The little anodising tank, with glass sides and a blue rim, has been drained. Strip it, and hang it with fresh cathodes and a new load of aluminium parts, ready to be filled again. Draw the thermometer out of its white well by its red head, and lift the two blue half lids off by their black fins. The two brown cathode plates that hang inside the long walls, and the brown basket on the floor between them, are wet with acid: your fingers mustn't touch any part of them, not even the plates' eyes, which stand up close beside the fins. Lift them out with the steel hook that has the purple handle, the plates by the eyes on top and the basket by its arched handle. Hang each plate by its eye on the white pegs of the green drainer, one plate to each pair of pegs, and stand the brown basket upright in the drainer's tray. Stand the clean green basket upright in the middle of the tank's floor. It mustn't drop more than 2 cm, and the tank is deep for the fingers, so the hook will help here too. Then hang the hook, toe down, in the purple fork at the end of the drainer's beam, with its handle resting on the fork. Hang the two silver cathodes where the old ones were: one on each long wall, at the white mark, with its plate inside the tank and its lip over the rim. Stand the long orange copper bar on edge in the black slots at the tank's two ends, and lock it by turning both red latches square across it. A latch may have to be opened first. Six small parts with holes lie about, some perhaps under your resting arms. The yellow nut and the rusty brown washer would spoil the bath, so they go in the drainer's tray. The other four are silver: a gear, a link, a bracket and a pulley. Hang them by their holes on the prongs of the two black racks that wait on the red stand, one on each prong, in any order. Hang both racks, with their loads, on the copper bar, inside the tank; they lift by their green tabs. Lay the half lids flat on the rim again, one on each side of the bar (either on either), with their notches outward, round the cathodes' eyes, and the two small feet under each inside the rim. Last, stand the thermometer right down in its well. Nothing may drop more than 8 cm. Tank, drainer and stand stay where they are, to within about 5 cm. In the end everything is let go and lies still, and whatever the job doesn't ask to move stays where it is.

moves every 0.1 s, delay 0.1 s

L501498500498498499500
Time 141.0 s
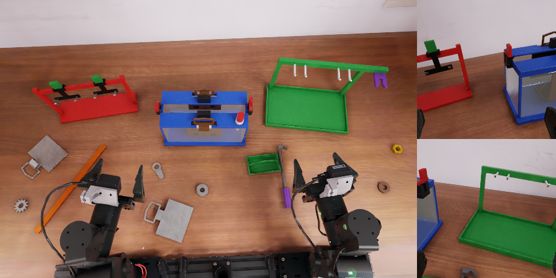C569 R566657304486513598598490516091 L450654297513510599599509486092

L502497501495497498500
L503497502491494497492
L502494503489490496492
L501493504487486495490
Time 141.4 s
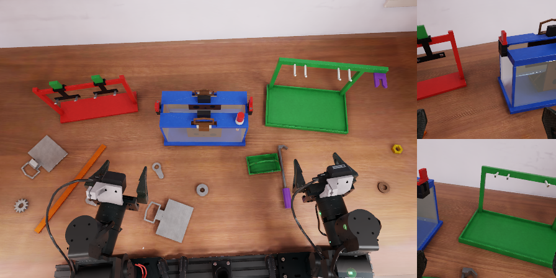C569 R566657304486513598598490516091 L454658297514522597599505485084

L497495505485483495493
L494495505485480494490
L494495506485479494493
L496494506486479493490
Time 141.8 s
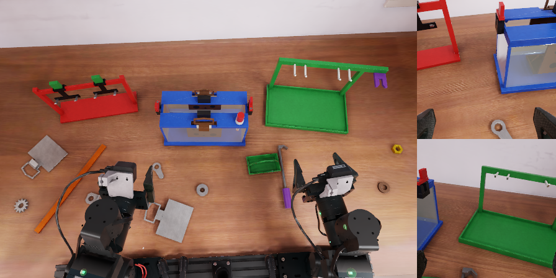C569 R566657304486513598598490516091 L457662298505544590600500495072

L497494507486480493493
L499494508487481492490
L502494508487482492493
L507495508486483491490
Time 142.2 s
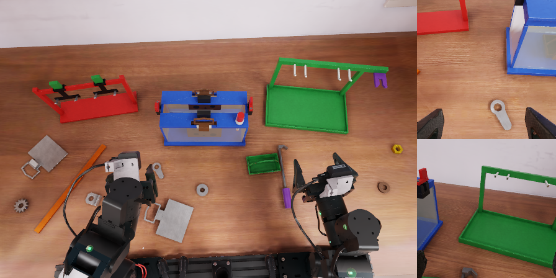C569 R566657304486513598598490516091 L457666298493564576599498511059

L511496508486484490493
L512497509487484490492
L511498509486484490495
L511499509486484490500
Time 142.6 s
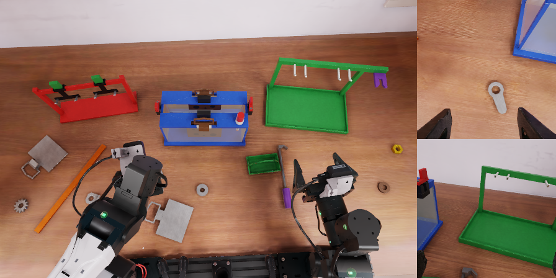C569 R566657304486513598598490516091 L459670298485581557596499526047

L513499510486484489500
L514503510485485489500
L514507510484485490500
L512515513486486490500
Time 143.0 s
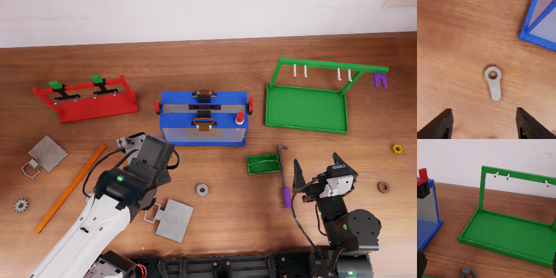C569 R566657304486513598598490516091 L463673299484592536592501539047

L510520515489488491500
L507516512493491493500
L505512509497494495500
L503508508500497496500
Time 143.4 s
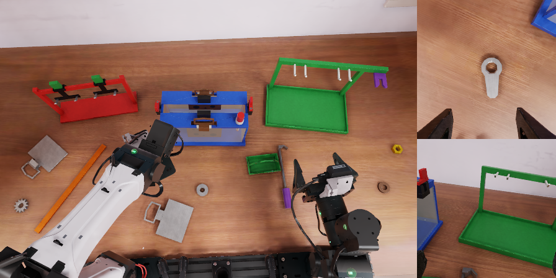C569 R566657304486513598598490516091 L464681300486596522588502547047

L500509506500498498500
L498511501498499499500
L497513498497499500500
L496512497497499500500
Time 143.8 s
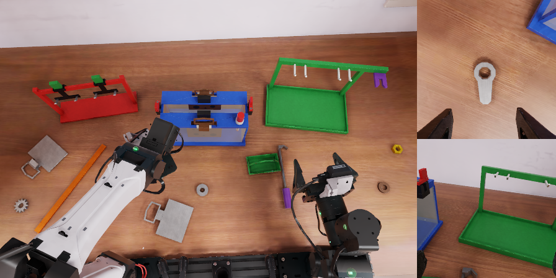C569 R566657304486513598598490516091 L465683301487597522587501548047

L498505501499499500500
L500498505502499499500
L500497505
L500497505
L500497504
L500497504
L500497504
L500497504
L500497504
L500498504
L500498504
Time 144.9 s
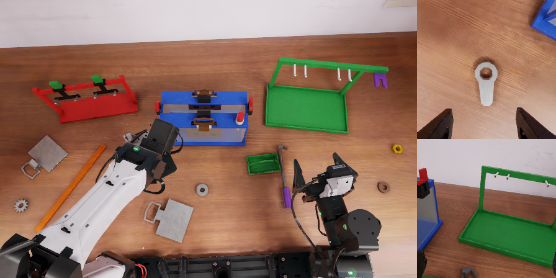C569 R566657304486513598598490516091 L464683302487597522587500549047

L500498503
L500498502
L500498502
L500498502
L500498502
L500498502
L500498502
L501498502
L501498502
L501498502
L498511500499501500500
L496525499497501500500
L493536497495501501500
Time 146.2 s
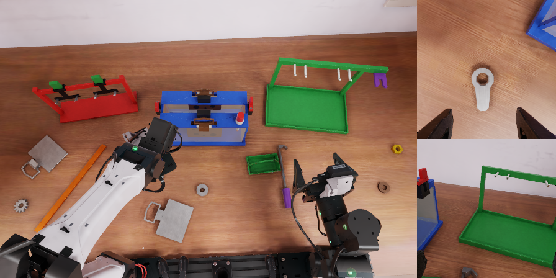C569 R566657304486513598598490516091 L464684305489596527587496550047

L492543491492502503500
L493538492493502503500
L494529492494502502500
L494525491494502502500
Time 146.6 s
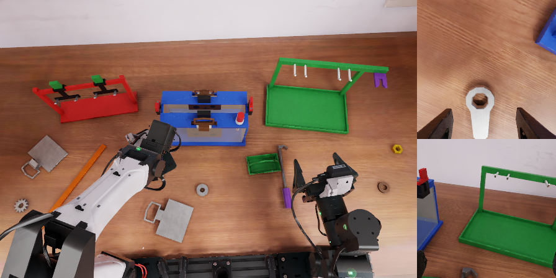C569 R566657304486513598598490516091 L463693306488596525587498550047

L495523491495502502500
L495523490494502502500
L495521489494501502500
L497513493496501502500
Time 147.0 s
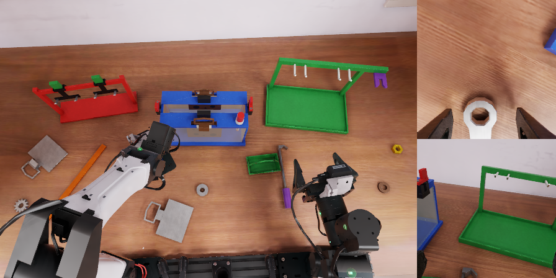C569 R566657304486513598598490516091 L462697307488596524587498549047

L499505496498500501500
L499504496
L499504496
L499505496
L499504496
L499504496
L499504496
L499504496
L499504496
L499504496
L499504496
L499504496
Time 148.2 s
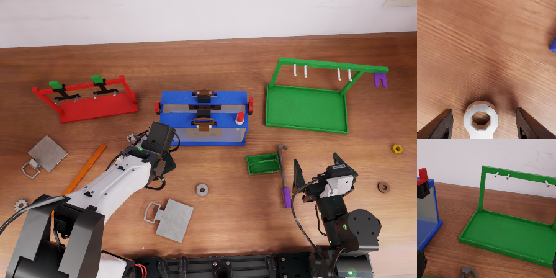C569 R566657304486513598598490516091 L462698307488596524587499549047

L499503497
L499503497
L499503497
L499503497
L499503497
L499503497
L499503497
L499503497
L499503497
L499503497
L499503497499501501460
L499503497499501501460
L501502498499501499476
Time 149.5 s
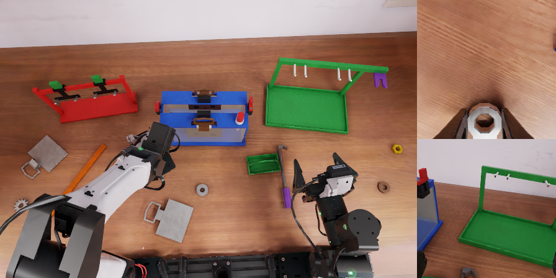C569 R566657304486513598598490516091 L461698307486596524587500549025

L502503498499501499476
L502503497499501499476
L501486503502501499490
L500470509505501498490
L488464511510503500490
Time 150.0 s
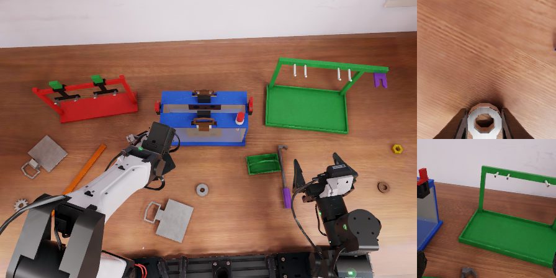C569 R566657304486513598598490516091 L461698305485597521587503549025

L478459518517505500490
L468461523522508501490
L462470519522511504490
L473479513515511504490
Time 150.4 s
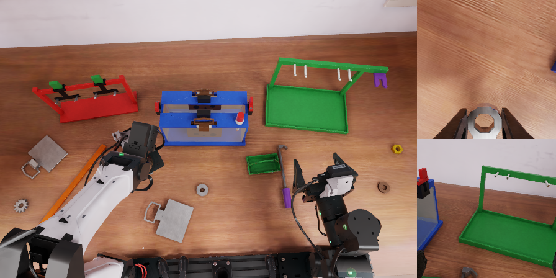C569 R566657304486513598598490516091 L451689310486591539588494546025

L474479512514512505490
L473477516517513504490
L475477514516511504490
L475477514516512504490
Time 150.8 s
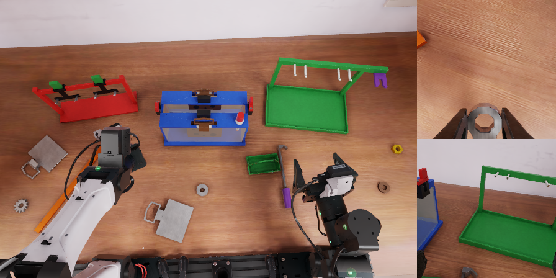C569 R566657304486513598598490516091 L440685313483584552592494540025

L473476516518513505490
L477477514516512504490
L477479513516514505490
L475479516518515504490
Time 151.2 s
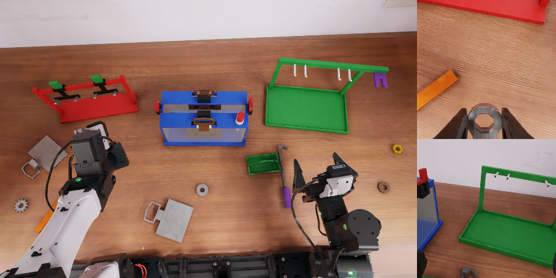C569 R566657304486513598598490516091 L430682317484575565594492532025

L481482513515513503490
L483483513514514504490
L480482515517515504490
L481482513515513504490
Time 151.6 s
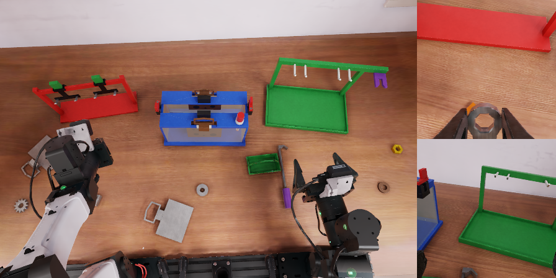C569 R566657304486513598598490516091 L419677322485562577597492525025

L479476516517515505490
L474466522521516506490
L467463524523516507490
L468460525524516508490
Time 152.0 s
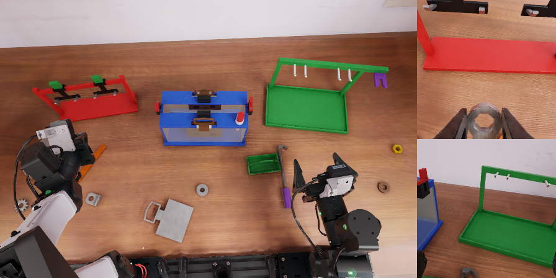C569 R566657304486513598598490516091 L407675325489549587598493517025

L475461522522516507490
L476466522520515506490
L476468523520515505490
L480471521518513504490
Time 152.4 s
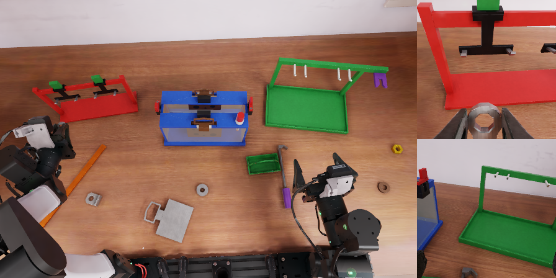C569 R566657304486513598598490516091 L396670331495531595600496506025

L489479521512510503490
L496483522509508503490
L497484523508506503490
L497483521507504503490
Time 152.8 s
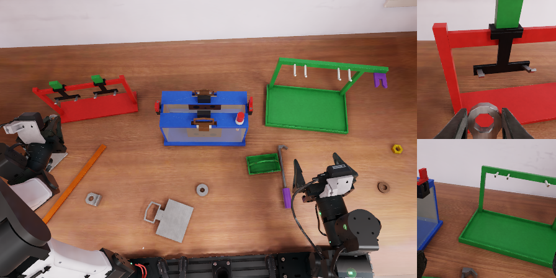C569 R566657304486513598598490516091 L392671336499525597600497502025

L499483519506504503490
L500482518506504503490
L499482517506503504490
L499482516506503504490
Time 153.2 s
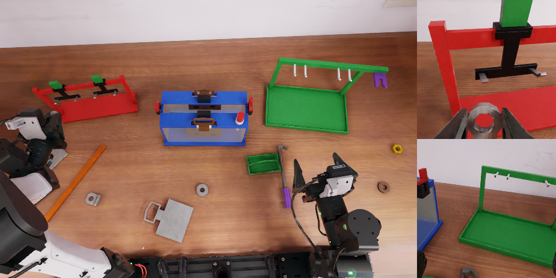C569 R566657304486513598598490516091 L391673339501524597600496500025

L499482511506502504490
L500482506505502503490
L500482504505502503490
L500482504504502503490
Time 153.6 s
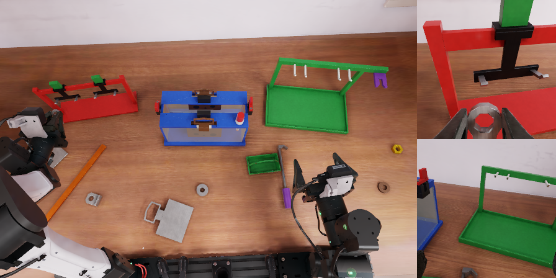C569 R566657304486513598598490516091 L392673340501524597600497499025

L500483504504502503490
L500482504505502503490
L500482505505502503490
L500482504504502503490
L500483504504502503490
L500482505505502503490
L500482505505502503490
L500482504504502503490
L500483504504502503490
L500482504504502503490
L500482504505502503490
L500482504505502503490
L499482506504500504490
L498482508504499505490
L499481509505499505490
L500479509505499506490
L500478509506499506490
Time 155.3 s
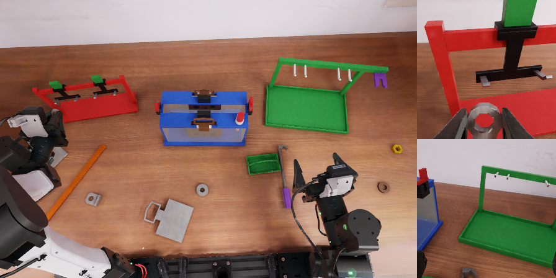C569 R566657304486513598598490516091 L391673341499524597600498502025

L500478509506499506490
L500478509506500505490
L501479509505500505490
L501478509506500505490
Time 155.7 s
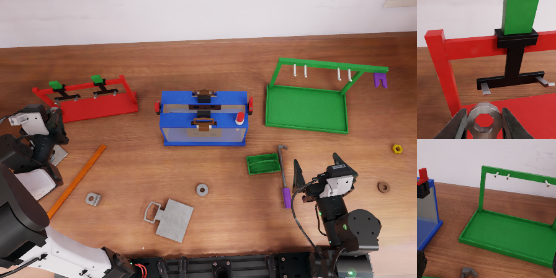C569 R566657304486513598598490516091 L391672342497523597600500503025

L501477509506500506490
L501477509506500506490
L501477509506500506490
L501476509507500506490
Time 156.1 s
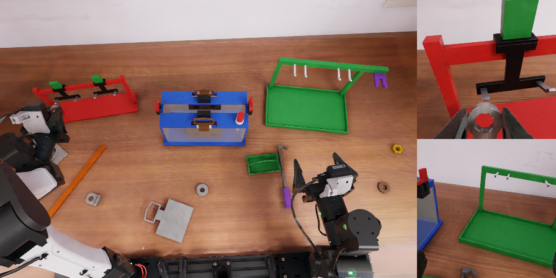C569 R566657304486513598598490516091 L391671343495522597600502505025

L501476509507499506490
L501478509506499505490
L501480508505499505490
L500481508505499504490
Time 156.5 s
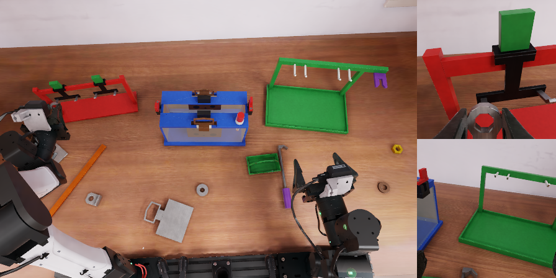C569 R566657304486513598598490516091 L392670344492520598600505507025

L500481508505499504490
L500482508504498504490
L500484508503498504490
L500484507503498503490
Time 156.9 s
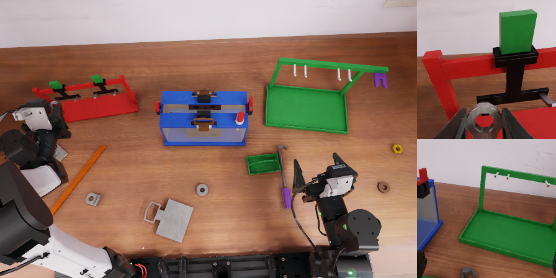C569 R566657304486513598598490516091 L391670345490520597599506509025

L500484507503498503490
L500484507503498503490
L500484507503498503490
L500483507503498503490
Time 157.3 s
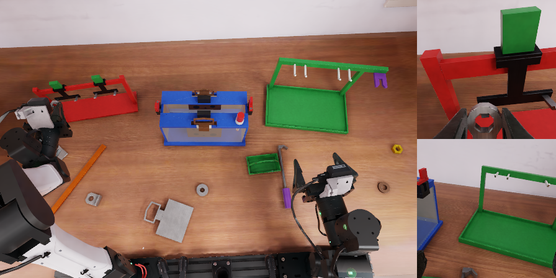C569 R566657304486513598598490516091 L391670346487521597599507512025

L500483507503498503490
L500482507504498504490
L500482507504498504490
L500485506504499503490
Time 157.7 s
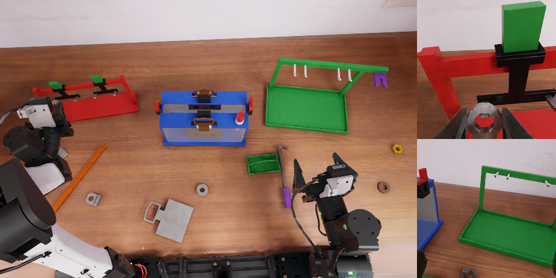C569 R566657304486513598598490516091 L391671346483522596599508515025

L501487504503500502490
L501490503503501502490
L502493503502501501490
L502496502
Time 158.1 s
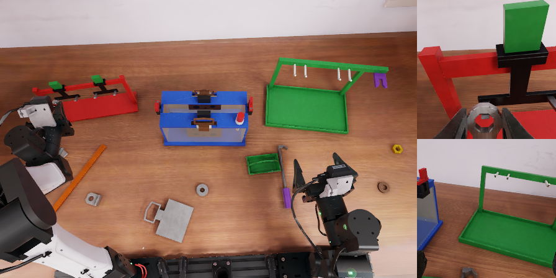C569 R566657304486513598598490516091 L391671346483523596598508516025

L502495502
L502493502
L502493502
L502493501
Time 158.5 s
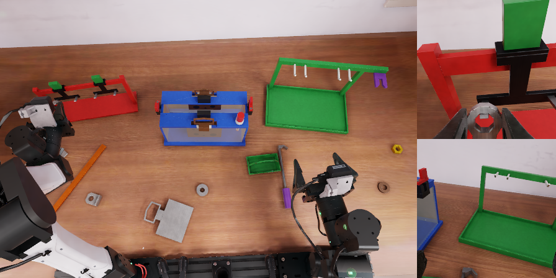C569 R566657304486513598598490516091 L391672346483523596598508516025

L502493501
L502493501
L502493502
L502493501
L502493501
L502493501
L502493501
L502494501
L502494502
L502494502
L502494502
L501492504502501499490
L500490507502500498490
L500490508502500497490
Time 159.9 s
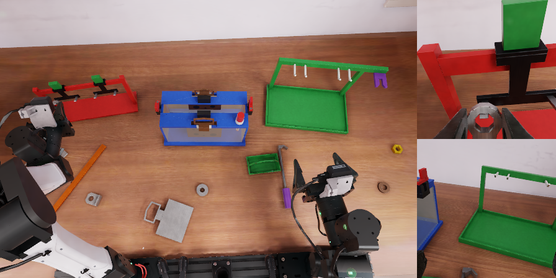C569 R566657304486513598598490516091 L391671346483522596598507516025

L499489509502499497490
L497488510502499497490
L496488510502499497490
L496487510502499497490
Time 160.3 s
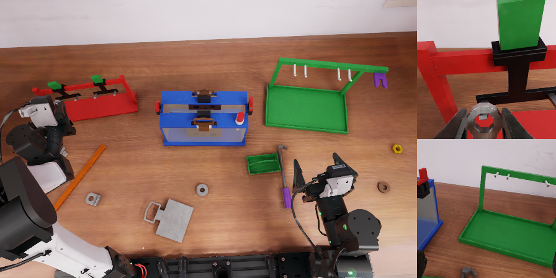C569 R566657304486513598598490516091 L392672347483524596599503516025

L497486510502500498490
L497486510502500498490
L497485511502500498490
L498490507
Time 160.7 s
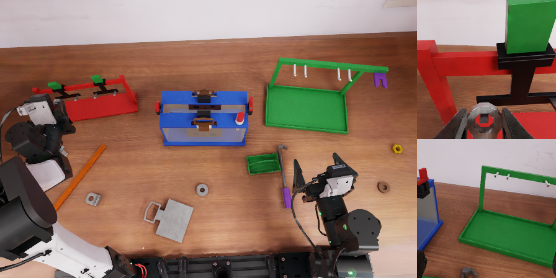C569 R566657304486513598598490516091 L391672348484526595599500517025

L498495504501500500490
L498495503501500500514
L498495504501500500512
L498495503501500500510
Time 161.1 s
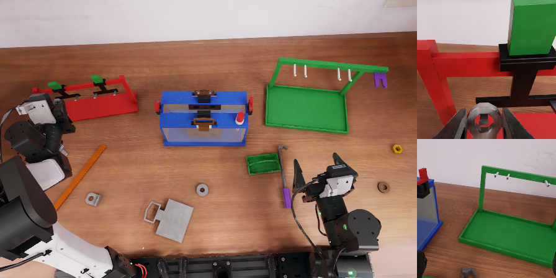C569 R566657304486513598598490516091 L391672348484526595599499517037

L498495504
L498495504
L498495504
L500493492
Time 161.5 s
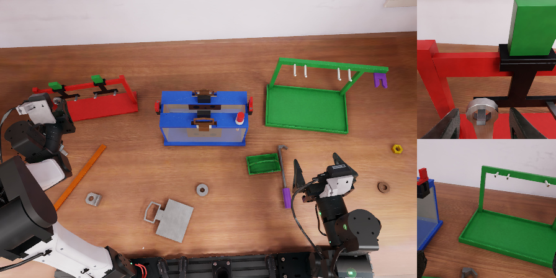C569 R566657304486513598598490516091 L391672348484526595599499517037

L503491481501501501500
L506491468499498498500
L506483461498495497500
L502478471500496498500
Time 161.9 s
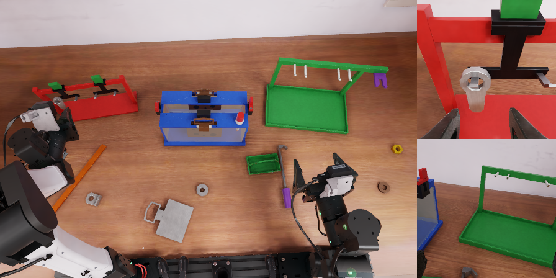C569 R566657304486513598598490516091 L395675340484532593598496519037

L505481475498493496500
L509489474493489493500
L512491470490486491505
L509486472491483492505
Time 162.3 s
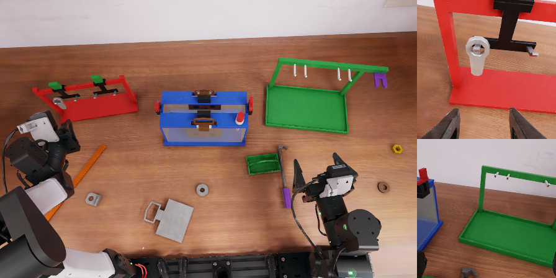C569 R566657304486513598598490516091 L398675330479545587595489528039

L506481476492482492500
L503478477493481493500
L502477477493481493500
L502476479494481493500
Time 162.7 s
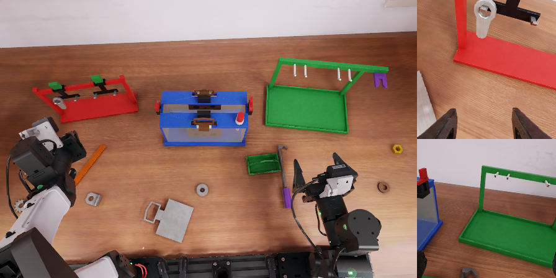C569 R566657304486513598598490516091 L404675320474562574588484545041

L501475480494480493506
L501474481495480493506
L501475481495480493505
L503476481495480493500
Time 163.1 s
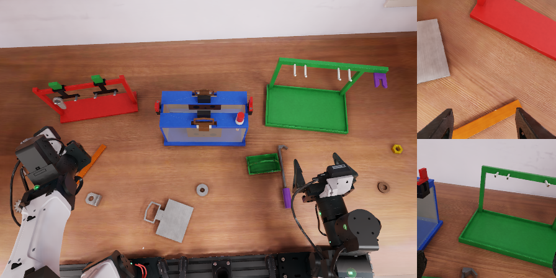C569 R566657304486513598598490516091 L408676309471578556576483562048

L504477480495480493500
L504478481495480493500
L501479486497483495500
L500481492498485497500
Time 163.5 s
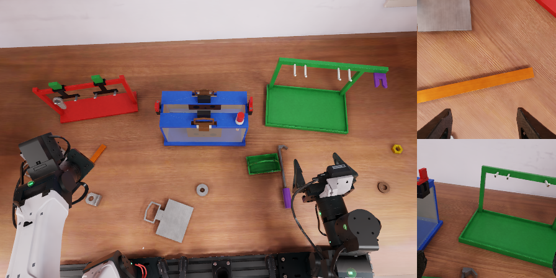C569 R566657304486513598598490516091 L413676299473589538562486577049

L500483493499488497500
L501486493498489497500
L503487488496487495500
L506488483493485493500
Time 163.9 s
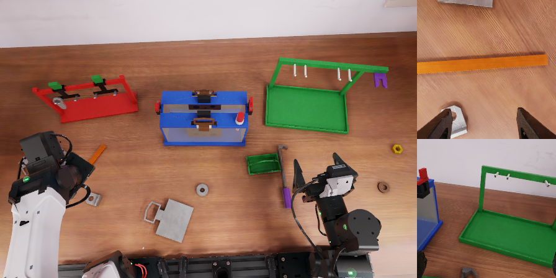C569 R566657304486513598598490516091 L415675293476593526552490585049

L508490481492483491500
L509493482492481490500
L508503483493483491500
L506510486495486493500
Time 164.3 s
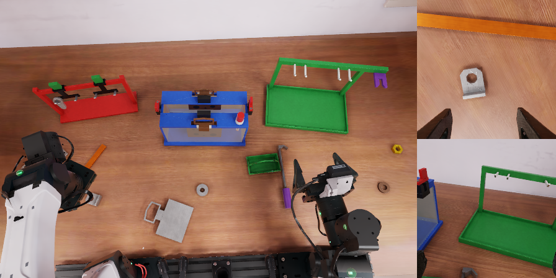C569 R566657304486513598598490516091 L419676284484598508537499593049

L506513487496489494500
L507516484495491494500
L505512487496494495500
L502511493498496497500
